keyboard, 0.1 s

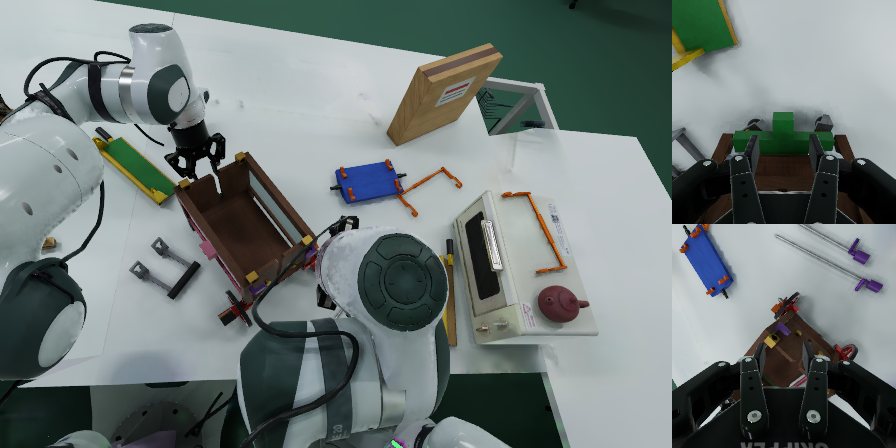R 92 547 198, 0 93 38, -20 37 -91, 43. L -183 760 473, 16 96 -23, 78 2 63, 49. Camera 868, 17 89 43, 98 -19 0

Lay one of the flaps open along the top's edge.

R> d9 r12 w1 k1 q2 l1 L> x1
